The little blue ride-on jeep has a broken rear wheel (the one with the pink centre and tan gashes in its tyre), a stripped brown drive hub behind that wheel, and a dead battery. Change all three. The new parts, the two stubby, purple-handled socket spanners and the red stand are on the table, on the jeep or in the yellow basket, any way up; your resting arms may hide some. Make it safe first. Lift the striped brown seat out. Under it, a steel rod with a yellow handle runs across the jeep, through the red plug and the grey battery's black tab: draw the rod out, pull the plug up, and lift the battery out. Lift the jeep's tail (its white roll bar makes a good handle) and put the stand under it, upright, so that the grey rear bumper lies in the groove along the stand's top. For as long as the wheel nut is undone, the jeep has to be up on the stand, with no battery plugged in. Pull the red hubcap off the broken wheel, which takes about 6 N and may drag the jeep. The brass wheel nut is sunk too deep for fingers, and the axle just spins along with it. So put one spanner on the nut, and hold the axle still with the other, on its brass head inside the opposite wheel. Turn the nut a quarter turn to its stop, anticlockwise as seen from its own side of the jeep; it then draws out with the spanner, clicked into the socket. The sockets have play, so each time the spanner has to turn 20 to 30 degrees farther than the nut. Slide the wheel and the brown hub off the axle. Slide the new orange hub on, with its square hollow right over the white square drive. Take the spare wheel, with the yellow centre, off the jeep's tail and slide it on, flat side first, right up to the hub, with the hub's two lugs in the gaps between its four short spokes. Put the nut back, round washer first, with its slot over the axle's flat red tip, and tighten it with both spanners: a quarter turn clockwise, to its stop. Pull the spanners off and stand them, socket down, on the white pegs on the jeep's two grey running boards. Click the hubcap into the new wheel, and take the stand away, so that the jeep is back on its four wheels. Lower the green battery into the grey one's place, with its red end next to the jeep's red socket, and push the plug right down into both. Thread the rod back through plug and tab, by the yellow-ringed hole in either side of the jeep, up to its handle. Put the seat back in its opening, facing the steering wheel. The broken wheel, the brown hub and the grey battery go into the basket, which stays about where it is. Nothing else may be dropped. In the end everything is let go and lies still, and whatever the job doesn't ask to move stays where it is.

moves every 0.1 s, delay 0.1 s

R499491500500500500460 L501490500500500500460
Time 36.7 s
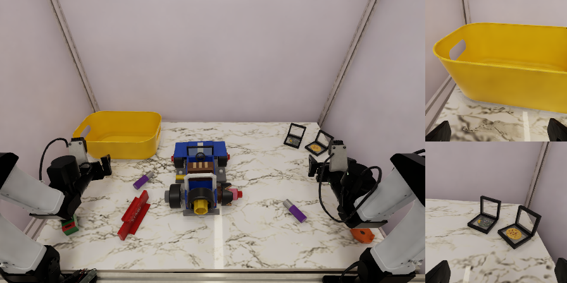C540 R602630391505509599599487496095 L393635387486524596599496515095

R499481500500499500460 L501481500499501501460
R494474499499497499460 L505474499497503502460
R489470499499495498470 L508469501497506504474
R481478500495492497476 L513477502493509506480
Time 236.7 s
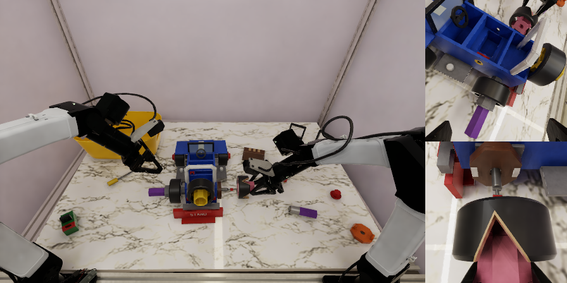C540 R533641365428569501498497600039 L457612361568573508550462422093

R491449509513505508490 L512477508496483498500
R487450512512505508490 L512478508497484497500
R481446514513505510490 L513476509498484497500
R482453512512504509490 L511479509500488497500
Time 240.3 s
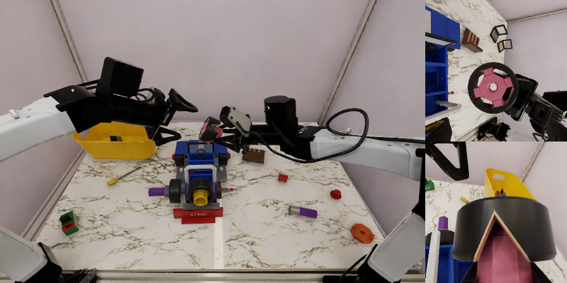C540 R503595378409527533523466591039 L483580368575549544551414509093

R496476504506500505490 L511491510506499497500
R496478504506500505490 L511491510506499497500
R496480504505500505490 L511492510505499498500
R496481504505500504490 L511492510505499498500
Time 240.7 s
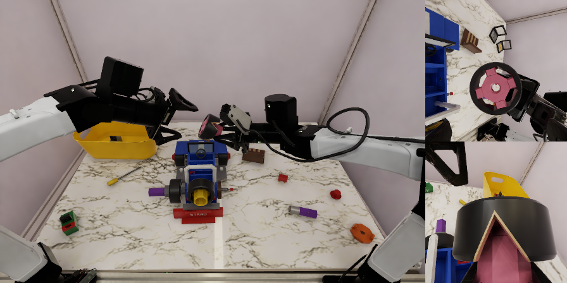C540 R502594378409526533523466591039 L483580368575549544550414509093

R496481503505500504490 L511493510505499498500
R496480503505500505490 L510493510505499498500
R497480503505500504490 L510493509505498498500
R497480503505500504490 L510493509505498498500
R497480503505500504490 L510493509505499498500
R497480503505500504490 L510492509505499498500
R497481503505500504490 L510492509505499498500
R497483503505500504490 L510492510505499498500
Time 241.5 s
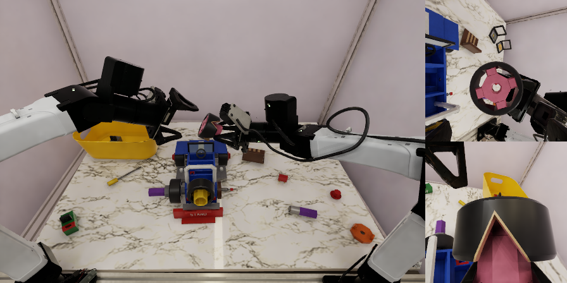C540 R502592378409524533524465591039 L483580368576549544550414509093

R498488502504500503490 L510493510505499498500
R498493501503500502490 L510493510505499498500
R499494501502500502490 L509493510505498498500
R499494501 L509493510505498498500
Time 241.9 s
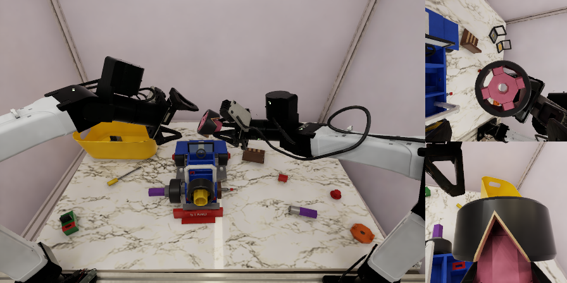C540 R502591379409523534524464590039 L483580368576549544550414509093

R499494501 L509493510505498498500
R499494501 L510493509505499498500
R499494501 L510493509505499498500
R499495501 L509493508505499498500
R499496500 L508492507505499498500
R499496500 L508491507505499498500
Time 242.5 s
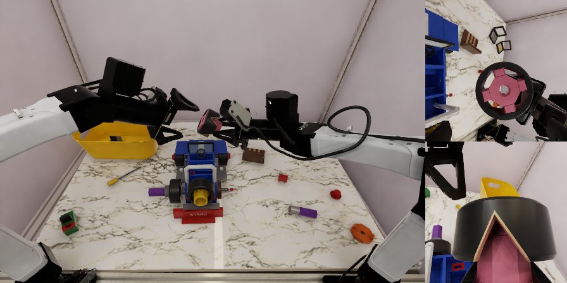C540 R502590379408522534524463590039 L483580369575548545550414509093

R499496500 L508492507504499498500
R499496500 L507492506504499498500
R499496500 L507492506504500498500
R499496500 L507493506504500498500
R499496500 L507493506504500498500
R499496500 L507493507504499498500
R499497500 L507493507504499498500
R499497500 L507493507504499498500
R500498501 L507493507504499498500
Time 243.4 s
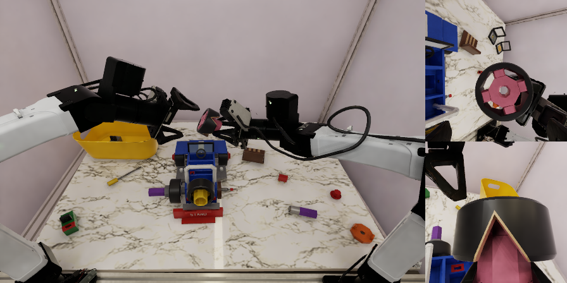C540 R502590379408521534524463590039 L484580369575548545550414508093

L507493506504499498500
L506494505504500498500
L505494504503500499500
L505495504503500499500
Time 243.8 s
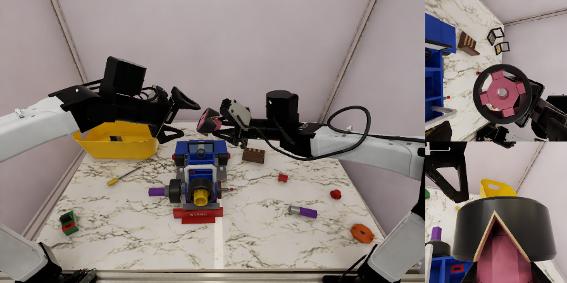C540 R502590379408521534524463590039 L484580370576547546550413507093

L505495504
L504496504
L504496504
L504496504
L504497503
L504497504
L504497503
L504497503
L504497503
L504497503
L504497504
L504497503
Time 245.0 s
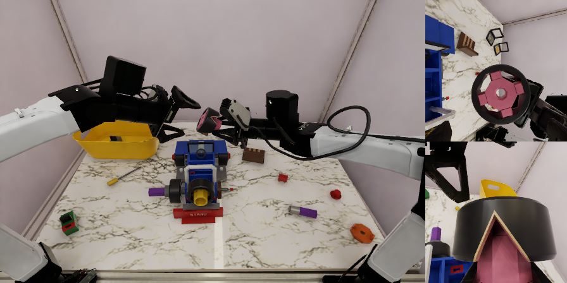C540 R501589379408521534525463589039 L485579370576546546549413507093

L503497503
L502497502
L502496502
L502497502
L502497502
L502498501
L502498501
L502498502
L501498502
L501498502
L507501504
L512505507502501500500
L516507509502502500500
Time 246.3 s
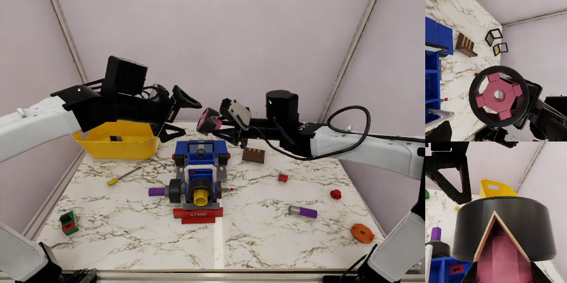C540 R501589379408521534525463589039 L486579371576546546549413506093

L518509510503502500500
L517506510503502500500
L516503509504502499500
L512499507504502499500
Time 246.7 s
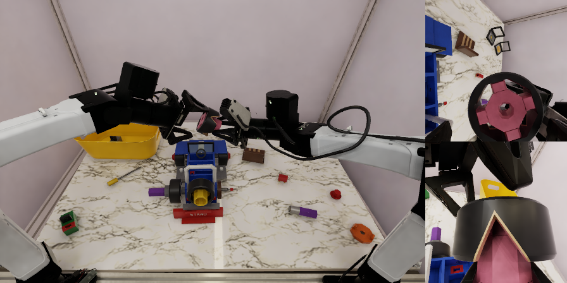C540 R501589379408521534525463589039 L491584373576547544550414506093

L510498506504501499500
L509498505504501499500
L509498505504501499500
L509499506503501500500
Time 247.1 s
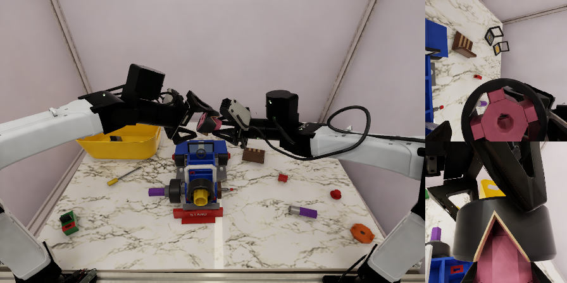C540 R501589379408521534525463589039 L493585374577546544549413505093

L509500506
L508500506
L507500504
L505500504
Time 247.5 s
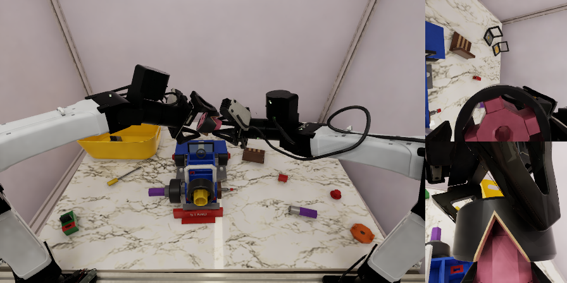C540 R501589379408521534525463589039 L495586376577546544549413505093

L504498503
L503497502
L503497502
L503497502
L502498502
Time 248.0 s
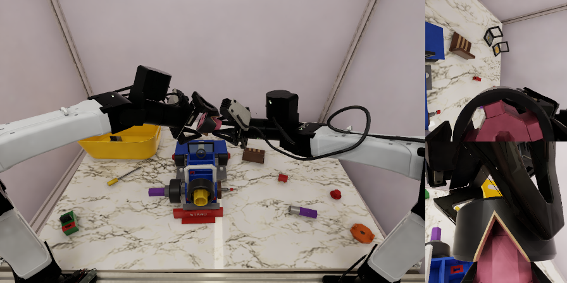C540 R501589379408521534525463589039 L496586376577546544549413504093

L501499501
hold
L501499501502500500460
L501499501502500500460
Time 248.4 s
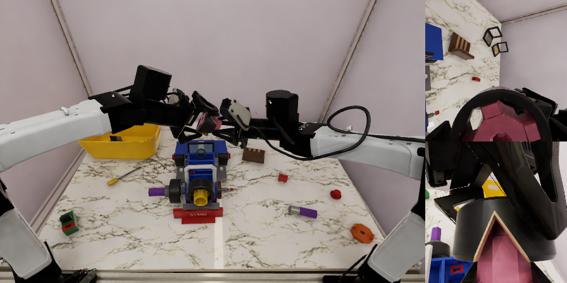C540 R501589379408521534525463589039 L496586376577546545549413504086

L501500501502500500460
L501500501502500500460
L501500501502500500460
L501500501502500500460
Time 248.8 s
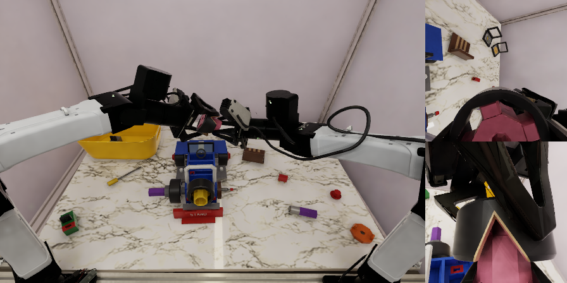C540 R501589379408521534525463590039 L496585376577545545549413504078

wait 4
R500500500500500500520
R500500499500500500520
R500500500500500500520
R500503499 L499502500
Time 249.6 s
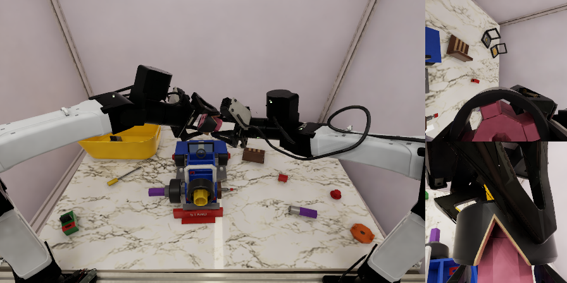C540 R501588379408519534525462589057 L497585377577544546549413502078

R500504499 L498503500
R501505499 L498502499
R500506499 L498502499
R509505495 L498501500
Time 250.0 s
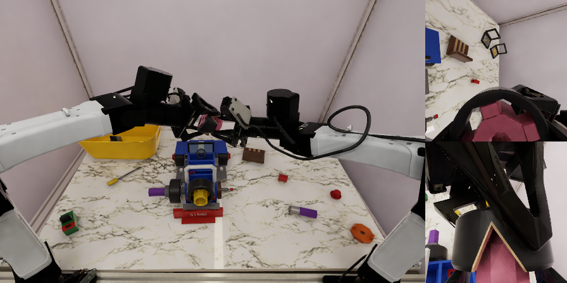C540 R501588379408518534525461589058 L497585377577544546549413501078

R518503492 L498501500
R526501488 L498500500
R531501485498500498500 L498500500
R526505486497500497500 L498500500
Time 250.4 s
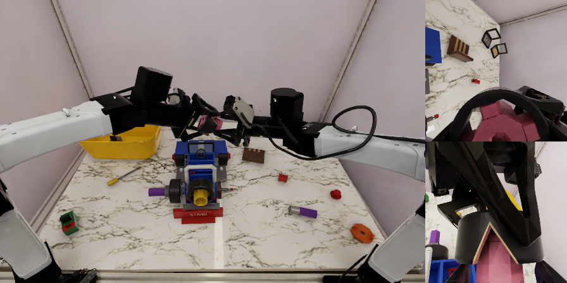C540 R505584378407516534526460588058 L497586377577544546549413502078

R522512487496500496500 L498500500
R519520488494499494500 L498500500
R519525489494500493500 L498500500
R518522490494500494500
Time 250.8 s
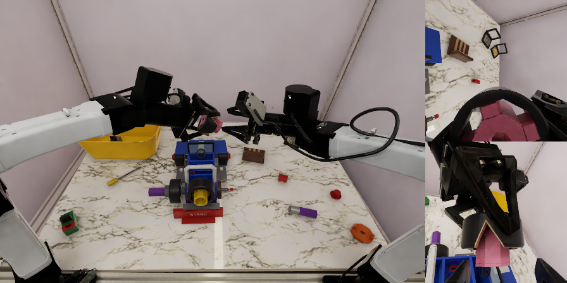C540 R510581376407514534526460588058 L497586377577544546549413502078

R516520489495500494500
R515519490495499494500
R515520491495500494500
R514521491495500494500
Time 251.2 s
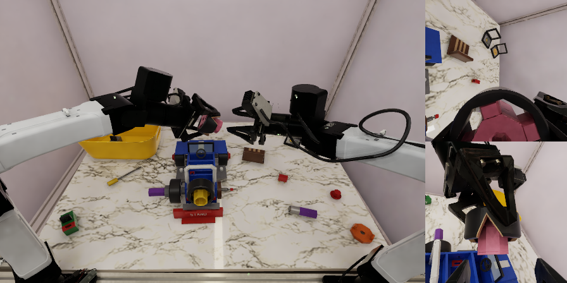C540 R513580375407514535527460588058 L497586377577544546549413502078

R513523491495500494500
R511522491496499494500
R510523493496499494500
R508523493496500494500
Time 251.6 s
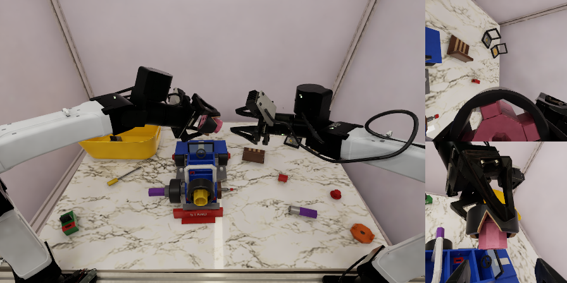C540 R515580374407515534527461588058 L497586377577544546549413502078

R507523493496500494500
R506523493496500494500
R506522494496500495500
R506522494496500495500
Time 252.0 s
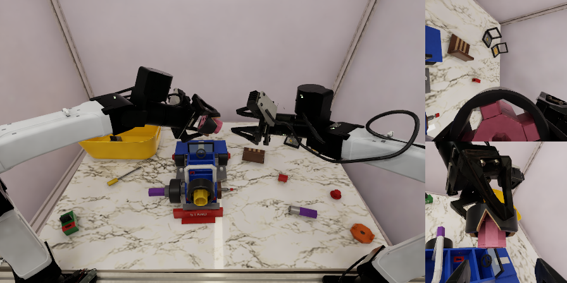C540 R515580374407515534526461588058 L497586376577545546550413502078

R506522494496500495500
R506520494496500495500
R506519494496500495500
R505517495497500495500
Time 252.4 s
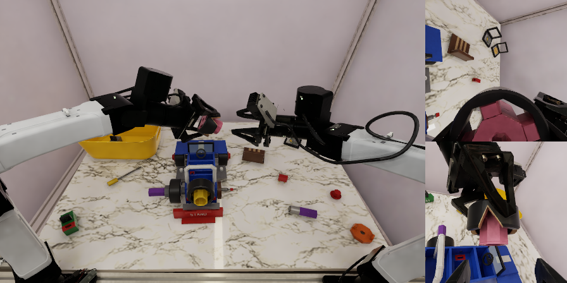C540 R516582373407516534526462589058 L497586376577545545550413502078

R504515496497500496500
R504514497498500496500
R504514496498500496500
R504514496498500496500
R504514496497500496500
R504514496497500496500
R504514497497500496500
R504513497497500496500
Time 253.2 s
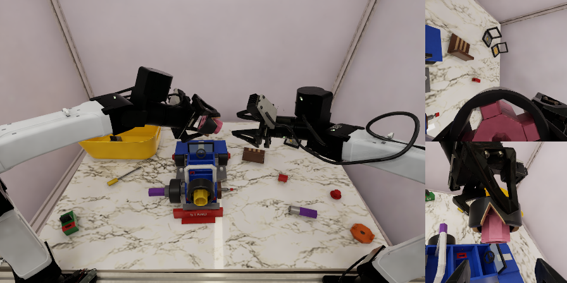C540 R516583373407517534526462589058 L497586376577545545549413502078

R504513497498500496500
R504513497498500496500
R504512497498500497500
R504512497498500497500
R504512497498500497500
R504512497498500497500
R504512497498500497500
R504512497498500497500
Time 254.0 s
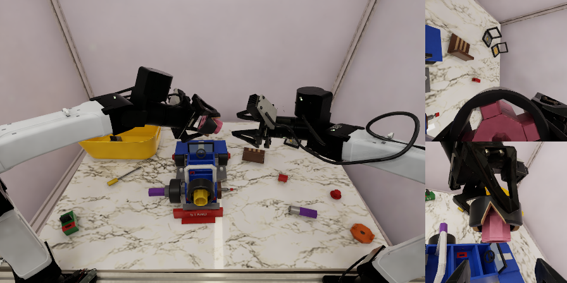C540 R516583373408517534525462589058 L497586376577545545549413502078

R503511497498500497500
R502508498498500497500
R501505499
R501503499
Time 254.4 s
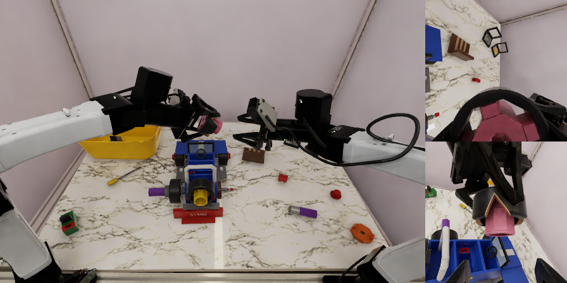C540 R517586373408520534525463589058 L497586376577545545549413502078

hold
hold
hold
hold
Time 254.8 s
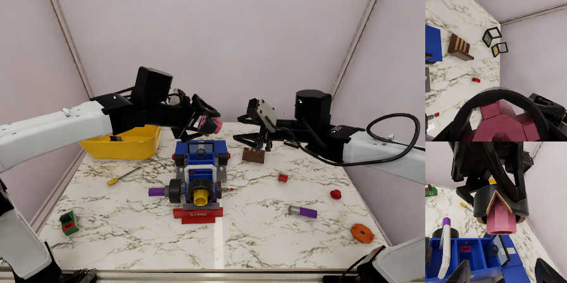C540 R517586372408521533524463590058 L497586376577545545549413502078

R502510499496499498516 L488503508502499505490
R504520499492497495516 L476507517505497509490
R505530498489496493510 L464511524507496513490
R503528498490496494500 L470508520507497511490
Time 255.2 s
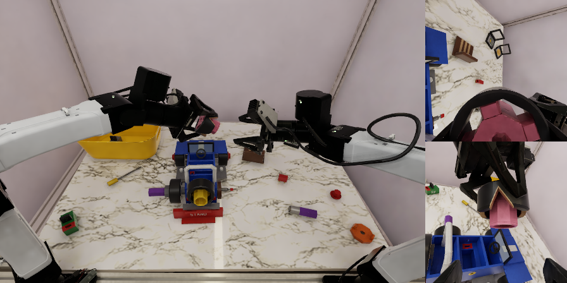C540 R518589372408524532523466591074 L492588380574548548553415503078

R502532498488495494500 L469509519508497513490
R501537498486495493500 L468511519508498515490
R503544499484494492500 L461514524509497518490
R501537499487495493500 L467512520507497515490
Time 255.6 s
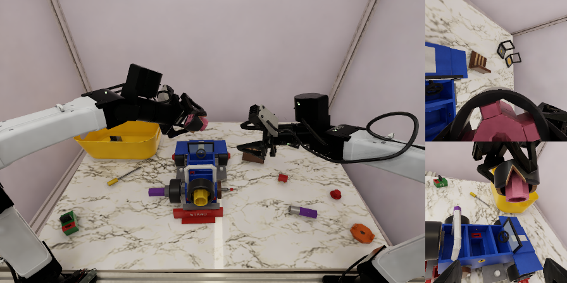C540 R520594371409531527519472594074 L485589385569551551560420500078

R502535498486495494500 L466511522507497516490
R502534497486495495500 L466512521507498517490
R503537497484494495500 L461513525507498519490
R501531498487495496500 L468510523506498515490
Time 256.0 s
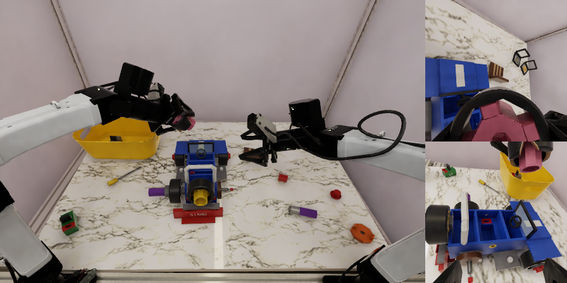C540 R522605371410540519514484598074 L473593391559558557571430498078

R500532497486494496500 L468510524505498516490
R500531496486494497500 L469512525505499517490
R501534496484494497500 L465515529504499519490
R500527497487495498500 L470517526503499517490
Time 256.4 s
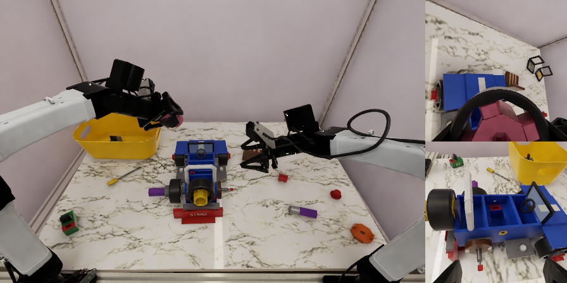C540 R523614370412546511510496599074 L463593397551561561578438496078

R498526496486494498500 L469521527501499518490
R497526495486493499500 L468523526500500519490
R497530496484493499500 L464522530501500520490
R498524497487494500500 L469519525500500517490
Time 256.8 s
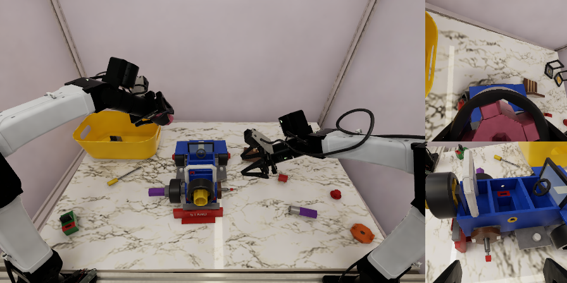C540 R524623369413549502507509599074 L454597404542566563586449496078

R496522496487494500500 L468521524499500518490
R494519496487494501500 L468521524499502518490
R492522496486493501500 L463523527498502520490
R494519496487494501500 L467522523498501517490
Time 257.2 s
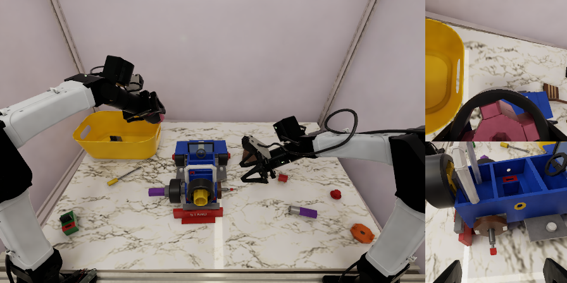C540 R524629369414551494504518598074 L446599409534569564591459496078

R493518494488494501500 L466524522497501518490
R491515494489494502500 L467525521496502518490
R489515495489494502500 L463525526496503519490
R490513495490495502500 L468523522496502516490
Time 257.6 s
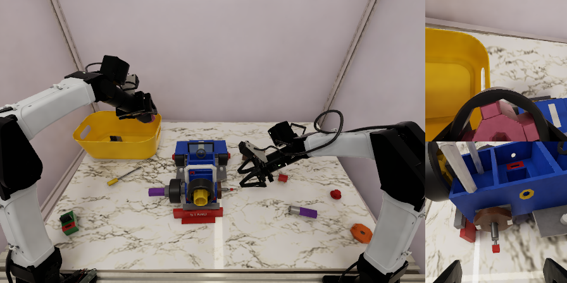C540 R523635368415551486501528596074 L437603415525574563596471496078

R490511494491496502500 L466527520495503517490
R488507494493496503500 L466528519494504518490
R486507494493496503500 L463529523493505519490
R486507495494496502500 L468526519494503516490
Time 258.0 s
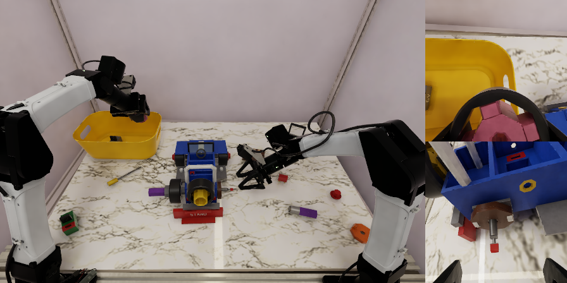C540 R522639367415550482500533594074 L427607423516577561599484494078

R484505495495497502500 L467533516492503516490
R484502497496497503500 L469537514492504516490
R484501497497498503500 L471535516492505515490
R485502497496498503500 L473543514493504514490
